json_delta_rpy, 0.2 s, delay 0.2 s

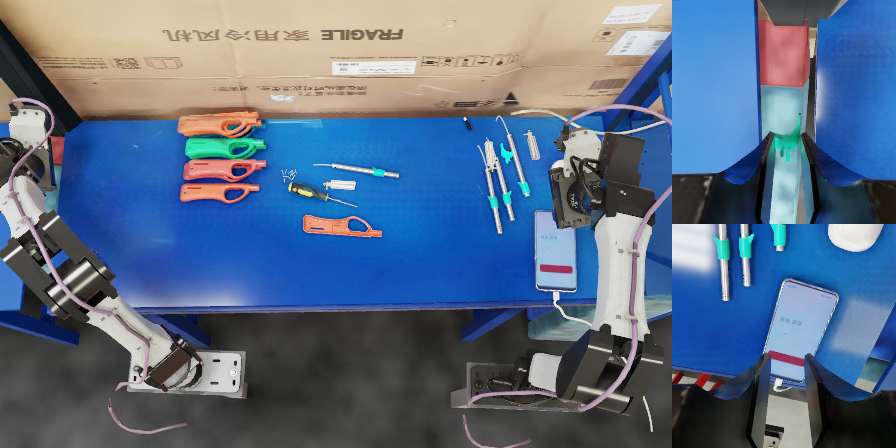R 295 -350 136, 39 11 -92, 26 -97 -1, 27. L 364 618 33, 62 13 -78, 4 -99 -13, 20. Camera -79 32 1326, 27 1 -96, 5 -100 0

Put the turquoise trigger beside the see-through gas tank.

{"right": {"grip": 0.32}, "left": {"position": {"x": -3.7, "y": -28.0, "z": 3.7}, "rotation": {"roll": -0.2, "pitch": 0.3, "yaw": -3.8}, "grip": 0.00}}
